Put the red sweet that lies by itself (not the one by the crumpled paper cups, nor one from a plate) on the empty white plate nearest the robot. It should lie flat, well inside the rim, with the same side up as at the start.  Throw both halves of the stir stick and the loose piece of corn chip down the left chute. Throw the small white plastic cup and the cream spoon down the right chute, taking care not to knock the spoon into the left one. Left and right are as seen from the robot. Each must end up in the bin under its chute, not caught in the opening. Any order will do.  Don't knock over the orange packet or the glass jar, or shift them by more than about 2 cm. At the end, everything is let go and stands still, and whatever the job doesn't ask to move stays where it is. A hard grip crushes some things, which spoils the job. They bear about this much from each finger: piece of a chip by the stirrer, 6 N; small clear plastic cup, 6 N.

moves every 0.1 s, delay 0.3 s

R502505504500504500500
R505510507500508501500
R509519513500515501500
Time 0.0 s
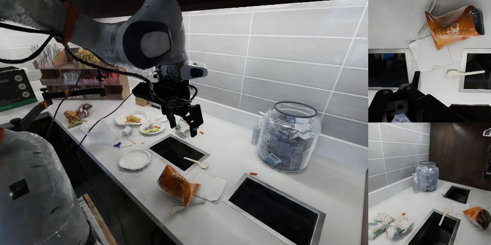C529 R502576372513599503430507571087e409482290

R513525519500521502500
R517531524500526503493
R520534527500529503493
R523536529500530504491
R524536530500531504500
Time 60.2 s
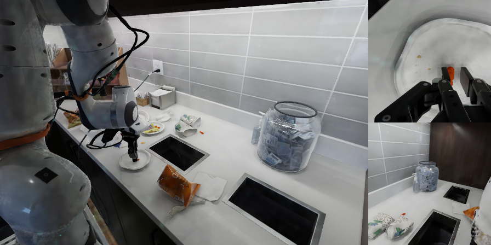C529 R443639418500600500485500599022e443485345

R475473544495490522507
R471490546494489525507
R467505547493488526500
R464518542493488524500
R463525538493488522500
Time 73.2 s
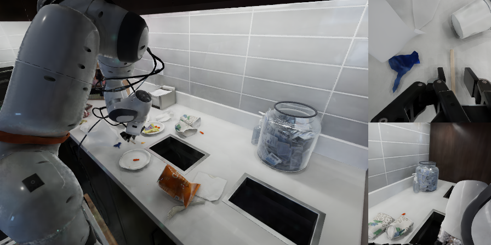C529 R426639459462585536569501572032e456500363

R499508500
R500508499
R500500500
hold
hold
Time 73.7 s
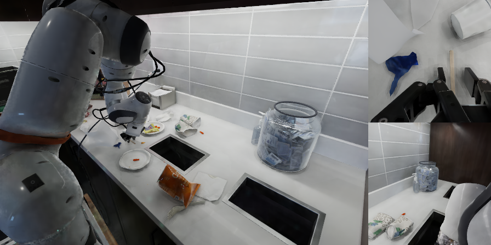C529 R426640460462585537569500572032e457501364

hold
R500502498
R500503496
R499503497499499500470
R499503497499499500470
R499504496499499500473
R499504496499499500483
R499504496499499500493
R499504496
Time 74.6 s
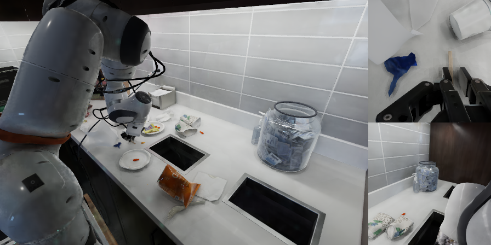C529 R426640460462585537570500572014e457501364

R499504496
R499504496
R499504496
R499504496
R499504496
R499504496
R499492496
R500480495
R517470490499498499496
R536462484498497498496
R558464476497494497496
R573470469496491496496
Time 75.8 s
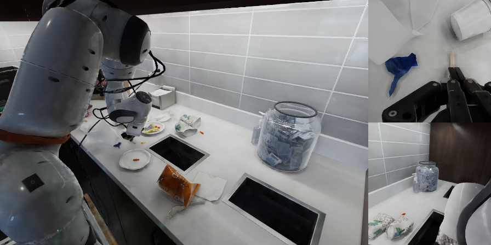C529 R426639460461585537569500572004e457501363

R581481466494486494496
R583491466493483493496
R578499471493480491496
R574502478494478491496
R563504485496479492496
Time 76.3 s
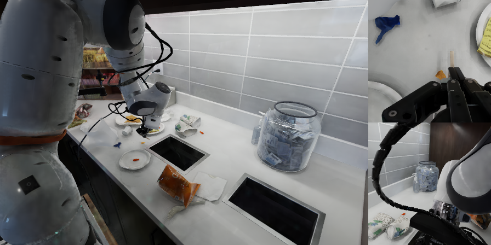C529 R450631454461587530561500579004e457494355

R556505490497480493496
R543506495498484495496
R534506497498487496496
R520503500499491498528
R510501502499494499528
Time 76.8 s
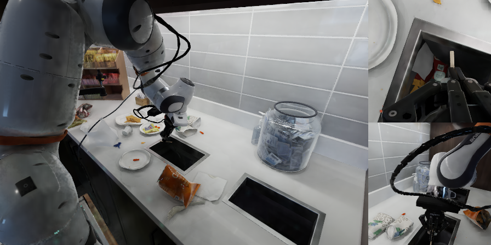C529 R476633445466593515540500592004e462495353

R504499502499496499526
R502498502500497499516
R501497501500498499508
R501497501
R501497501
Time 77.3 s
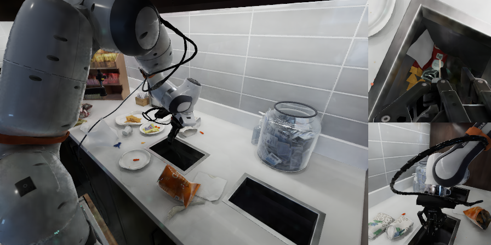C529 R483635444467594511533500595032e465497355

R500497501
hold
hold
hold
hold
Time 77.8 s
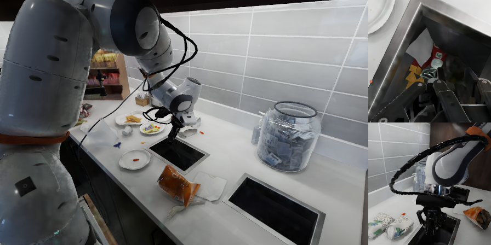C529 R483634445468594511531500595032e465497355

R487498502500498502500
R474497504500495503500
R454494508501490504500
R439492511502487505500
R427492513502485506507
R421493513502484507507
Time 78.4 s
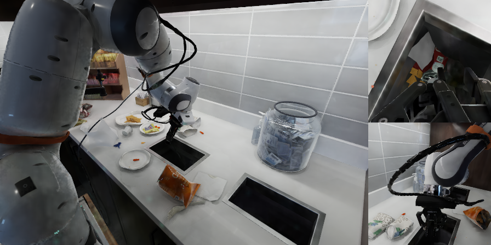C529 R479633445466593509528501596032e464497355

R428499511501487506505
R436506510501489506500
R453512508501493505500
R465516507501496505500
R480513506501498504500
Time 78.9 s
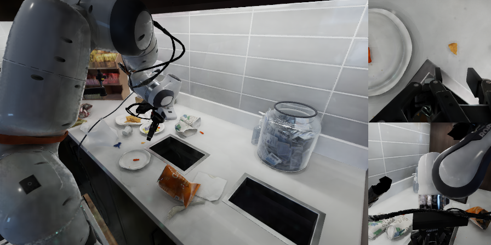C529 R450631451458591502507501600039e460497358

R491509507502500502500
R497505507502501502500
R498503507502502501500
R498502507502502501500
R498503506502502501500
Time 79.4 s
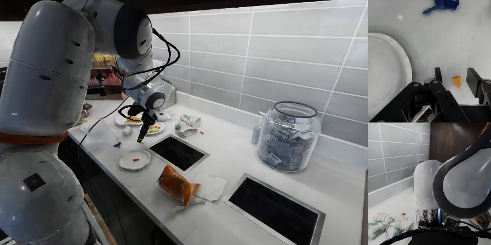C529 R442634451455589499502502600039e459499361

R499503506
R499503504
R500502502
hold
hold
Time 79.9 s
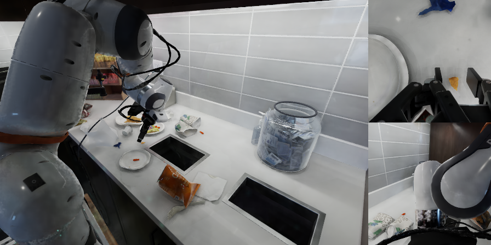C529 R441634452454589500503501600039e459500361

hold
hold
hold
hold
hold
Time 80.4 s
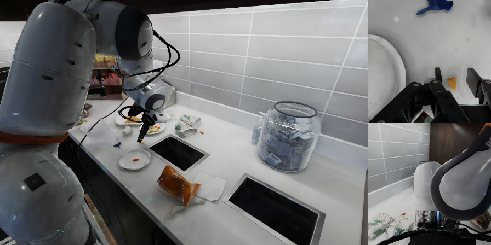C529 R441635452454589501504501600039e459500362

R500502500500500500494
R500505500500500500494
R499508500500500500494
R499511501
R499513501
R499512501
R500509501
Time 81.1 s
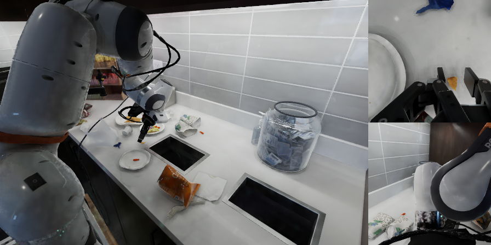C529 R441636452455589501503501600032e459500362

R500505502
R500503502
R500502502
R500502501
R500502501
